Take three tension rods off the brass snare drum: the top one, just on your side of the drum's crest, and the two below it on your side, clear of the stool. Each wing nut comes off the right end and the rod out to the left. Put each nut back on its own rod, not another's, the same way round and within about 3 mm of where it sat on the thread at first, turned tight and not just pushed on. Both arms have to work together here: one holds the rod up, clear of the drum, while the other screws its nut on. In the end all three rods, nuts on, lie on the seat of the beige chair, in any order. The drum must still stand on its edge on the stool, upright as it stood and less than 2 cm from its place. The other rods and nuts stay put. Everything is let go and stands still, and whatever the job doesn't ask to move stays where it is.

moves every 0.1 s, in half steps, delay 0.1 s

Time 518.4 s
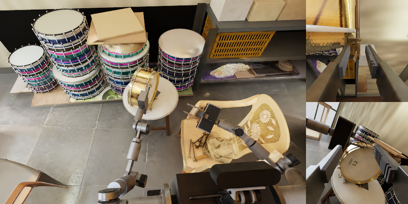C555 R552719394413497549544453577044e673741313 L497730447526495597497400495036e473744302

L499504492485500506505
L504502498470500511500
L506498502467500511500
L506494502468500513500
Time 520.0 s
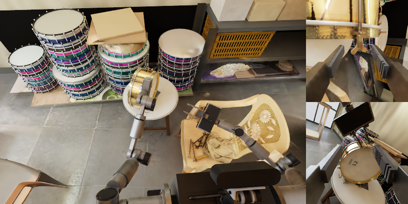C555 R552719394413497549544453577044e673741313 L499730446518559579521419555040e478721325

L503492500488500505500
L503494500486500504500
L502494501489500504500
L503494503488500505500
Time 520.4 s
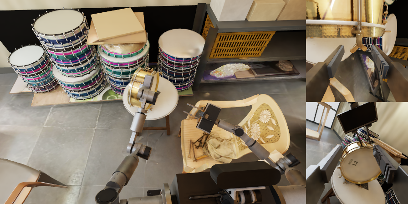C555 R552719394413497549544453577044e673741313 L500729447516567572524426563040e478711330

L503496500486500507500
L503490500488502505500
L503492500486500504500
L502494501489500504500
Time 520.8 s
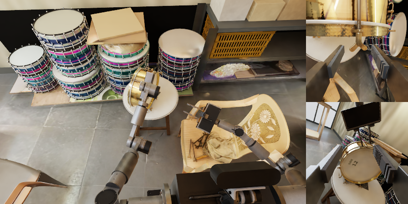C555 R552719394413497549544453577044e673741313 L500729446513574565527434570040e479704334

L502494501
hold
hold
hold
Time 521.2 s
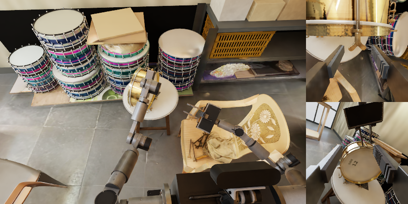C555 R552719394413497549544453577044e673741313 L500728447513577563527436572040e479699335

L502504504
L503508505497500500500
L503508505
L504506508
L502508507
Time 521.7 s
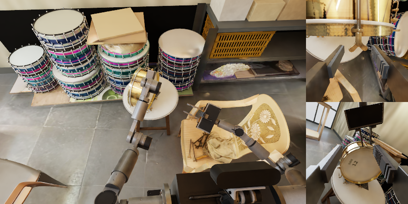C555 R552719394413497549544453577044e673741313 L501730448512578562528438573040e479697336

L502506504499500502500
L502504504
L502502504
L503504503
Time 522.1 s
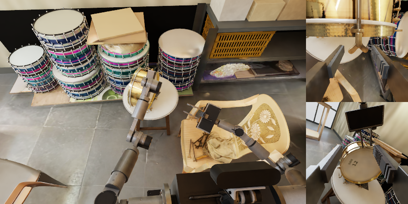C555 R552719394413497549544453577044e673741313 L501731449512578561528438573040e479695336

L503504503
L502504504497500500500
L500502503e496486505
L500500503
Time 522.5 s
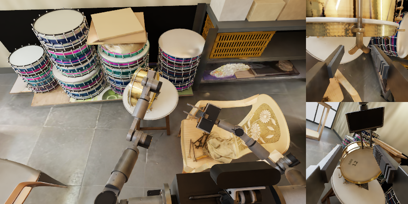C555 R552719394413497549544453577044e673741313 L502732449512579560528439574040e480694337

L500504503
L502504504
L502504504
hold
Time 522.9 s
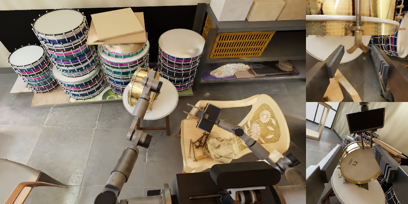C555 R552719394413497549544453577044e673741313 L502733450512579560528439574040e479693337

L500502503
L500504503
L500504503497500500500
Le496486505
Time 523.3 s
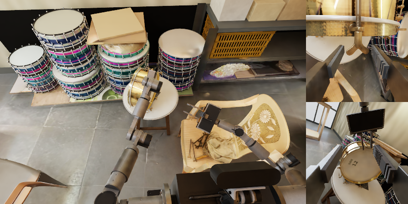C555 R552719394413497549544453577044e673741313 L502734450512579560528440575040e479692337

L502496501
hold
hold
hold
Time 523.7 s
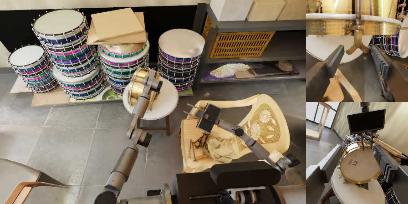C555 R552719394413497549544453577044e673741313 L503734450512580559529440575040e479690338

hold
L499500502500500500460
L497500503501498498460
L497498503501498498469
L499500502500500500470
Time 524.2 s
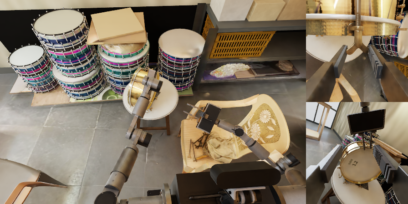C555 R552719394413497549544453577044e673741313 L502734451512579559528440575031e479690338

L497500500500500500470
hold
L500500500503500500490
L500500503506500500490
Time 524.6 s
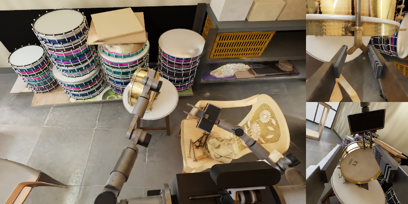C555 R552719394413497549544453577044e673741313 L502733451513579560527439574031e479691338

L499502502507500498490
L500500500508500496490
L500502500511500496490
L500502500511500496490
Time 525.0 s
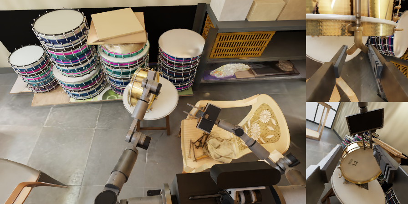C555 R552719394413497549544453577044e673741313 L502733451514576564526435571031e478697336

L498502499511500496490
L498500499511500496490
L500500500511500496490
L500500500512500495490
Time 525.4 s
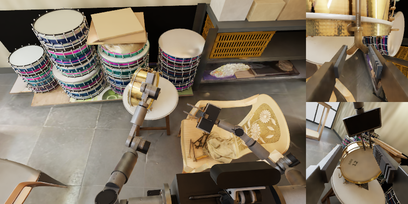C555 R552719394413497549544453577044e673741313 L502733451516570570524429566031e477707333

L498500499515500494490
L500500497515500494490
L500500497518500494490
L498500499519498493490
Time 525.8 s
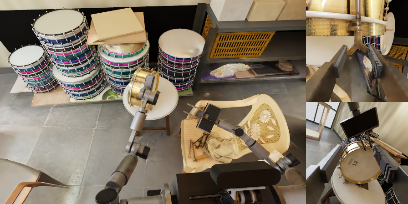C555 R552719394413497549544453577044e673741313 L503733451519562576521422559031e477714329

L498500499521498491490
L500500497523500491490
L500498497527500489490
L500498497529500490490
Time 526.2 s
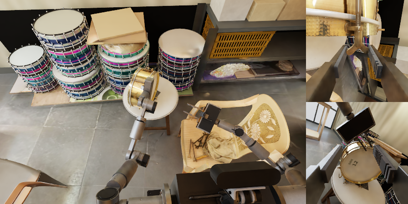C555 R552719394413497549544453577044e673741313 L503732452522548585515412545031e476725322

L498498496529500490490
L498498496530498489490
L498498496530498489490
L497498495529500488490e495536459
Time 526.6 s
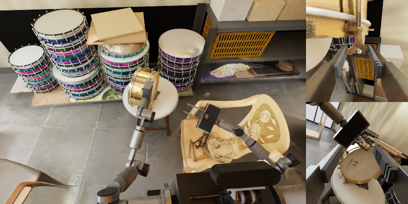C555 R552719394413497549544453577044e673741313 L503732452525526593508404525031e476735313

L497496495529500488490
L497494495530498489490
L497496495522498492490
L497496495515500494490
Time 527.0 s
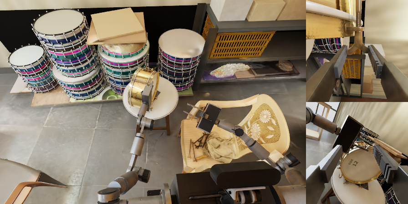C555 R552719394413497549544453577044e673741313 L503731452526505597500400505031e477740307

L497496495507500498490
L497496495
L497496495
L497496495
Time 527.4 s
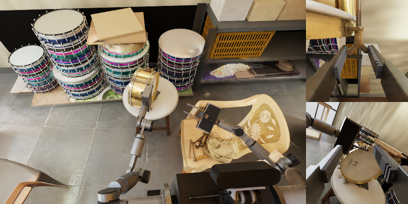C555 R552719394413497549544453577044e673741313 L503731452526500597499400501031e477740306

L497496495
L498496496
L498498499
hold
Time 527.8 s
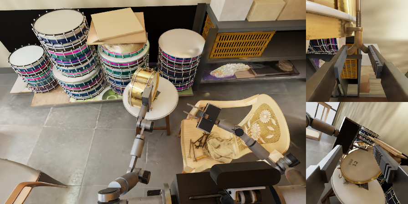C555 R552719394413497549544453577044e673741313 L503731452526500597499400500031e477741305

L503500500
L505498497
L505498497
L504500498
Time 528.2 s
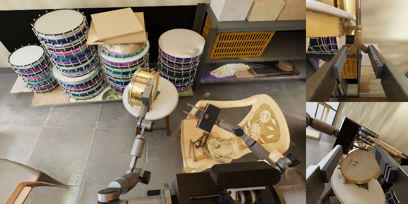C555 R552719394413497549544453577044e673741313 L504731451526500597499400500031e477741305

L504500498
L504500498
L504500498
L504500498
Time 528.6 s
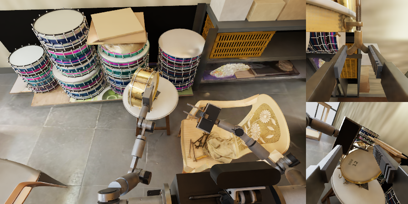C555 R552719394413497549544453577044e673741313 L505731451526500597499400501031e478741305

L504500498
L504500498
L504502498
L504500498
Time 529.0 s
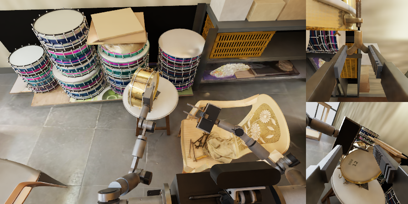C555 R552719394413497549544453577044e673741313 L505731451526500597499400501031e479741305

L504500498
L504500498
hold
hold
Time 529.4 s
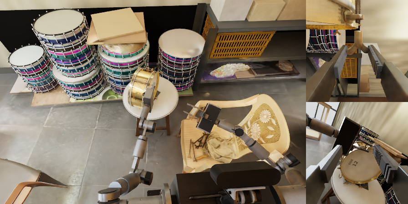C555 R552719394413497549544453577044e673741313 L506731450526500597499400501031e480741304

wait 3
R498508506488500505500e488508495
R491530514460500519500e458528475
R489562517429500537500e425546449
R486590507406498549500e405554427
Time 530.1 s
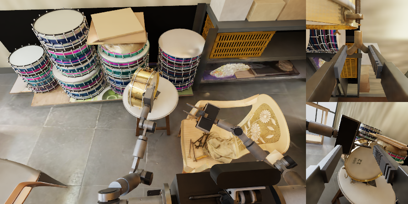C555 R551723396413499550548475584044e667744310 L506731450526500597499400500031e480741304

R485604493401496555500e398546416
R486598480413498550500e411532422
R490566478442498535500e443518447
R496524489477498515500e477506478
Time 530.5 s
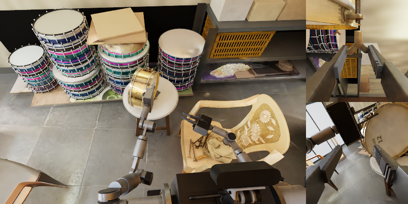C555 R549743395413500549543546577044e650753295 L506731450526500597499400500031e480741304

hold
hold
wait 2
L508502496e503502497
L529514485496504505490e509506489
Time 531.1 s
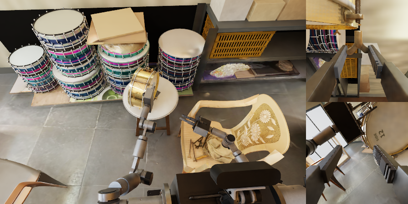C555 R549745394412500548541553574044e647753293 L506731450526500597499400500031e481741304

L556526468489508509490e514510480
L578534451484510510490e519514471
L590540434481512513490e524516463
L591540420480512514490e529518456
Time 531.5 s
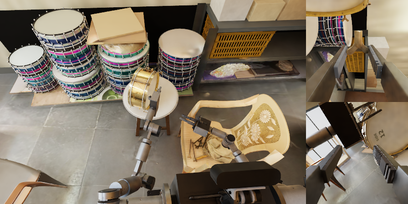C555 R549745394412500548541553574044e647753293 L519736442531510595506401509031e484743299

L588538409480510514490e533516452
L579532404480508512490e534514448
L566524401478506510490e534512450
L551516402479504509490e534508450
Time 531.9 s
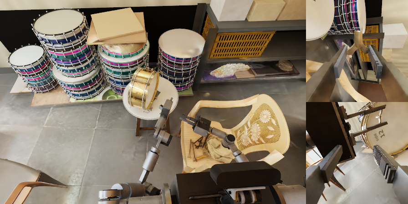C555 R549745394412500548541553574044e647753293 L539744420536530588519405525031e491747288

L536512408482502506490e532506453
L523508417483500504490e528504458
L514504431485498503490e524502465
L507500448489498501490e516500475
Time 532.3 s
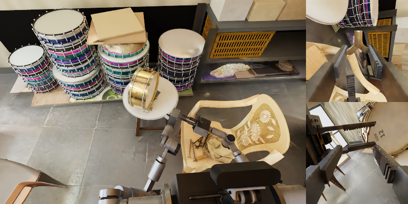C555 R549745394412500548541553574044e647753293 L544745405535541584522409535031e496748280

L502500470493498499490e510500485
L502502488e504500493
hold
hold
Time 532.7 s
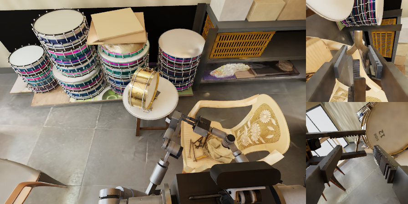C555 R549745394412500548541553574044e647753293 L545745399534544583522411539031e498748277

hold
hold
R497500500500500500478
R496500502500500500478
R495500503500500500487
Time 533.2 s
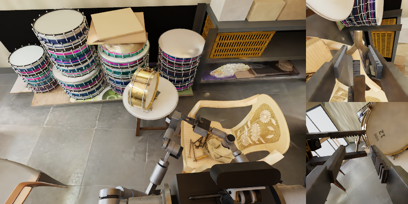C555 R548744394412500548541553574030e647753293 L545745399534544583522411539031e498748277

R495500503
R496500502
R496500502
R496500505
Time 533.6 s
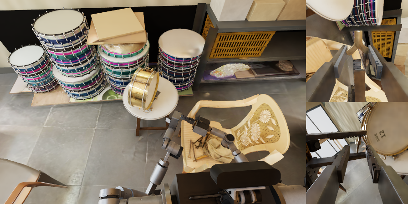C555 R547744394412500548540553574023e646753294 L545745399534544583522411539031e498748277

R495500503502502501500
R496500502
R496498502
R496500502
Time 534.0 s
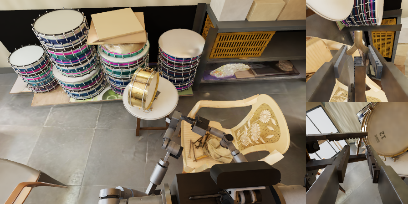C555 R546744395413499548541553575022e645753294 L545745399534544583522411539031e498748277

R495500503
R495500503
R497500503
R497500503
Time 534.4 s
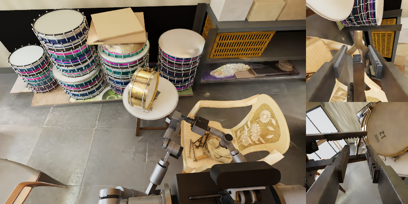C555 R546744395413499549541553574022e644753294 L545745399534544583522411539031e498748277

R495500503
R495500503
R496498502
R496498502502502501500
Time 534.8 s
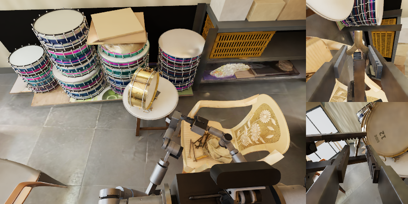C555 R545744396413499549541553574022e643753295 L545745399534544583522411539031e498748277

R495500503
R496500502
R499500502
R496500502
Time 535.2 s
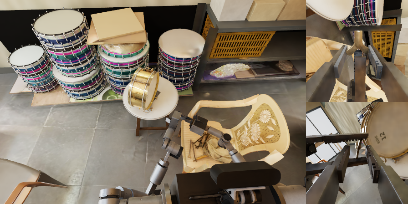C555 R544744396413498549541552575022e642752295 L545745399534544583522411539031e498748277

R495500503
R495500503
R496500502
R496500502
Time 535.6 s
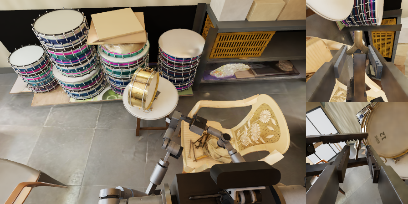C555 R543744397413498549541553574022e642752295 L545745399534544583522411539031e498748277

R496500502
R495500503
R495500503
R496500502
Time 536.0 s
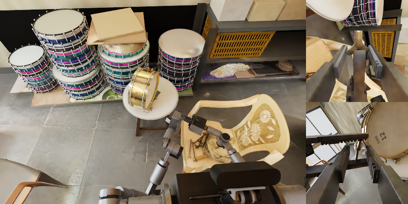C555 R542744397413498549541553574022e641752295 L545745399534544583522411539031e498748277

hold
R497500503
R496500502
R496500502
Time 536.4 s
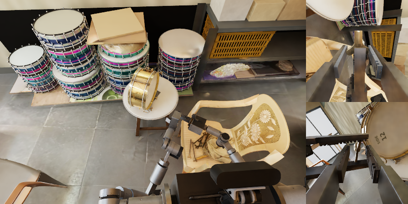C555 R542744398413498549541553574022e640752296 L545745399534544583522411539031e498748277

R495500503
R495500503
R496500502
R496500502
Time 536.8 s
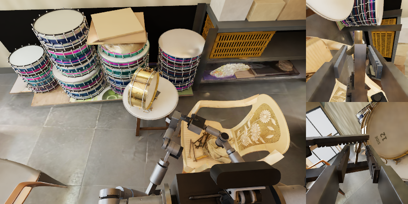C555 R541744398413498549541553574022e640751296 L545745399534544583522411539031e498748277

R495500503
R495500503
R496500502
hold
